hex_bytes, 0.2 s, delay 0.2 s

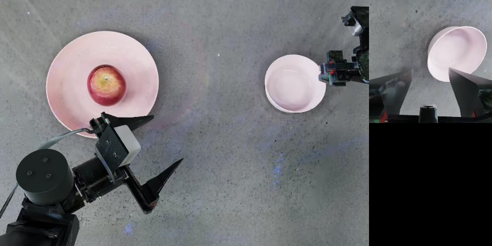R 283 631 230, -25 96 14, -97 -24 -10, 54. L -37 568 97, 81 27 52, -56 11 82, 85. Camera 719, 0 98 22, 100 0 0

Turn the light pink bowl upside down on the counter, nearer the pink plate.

7F97EB89B8008008005ED8008008008068069B0000
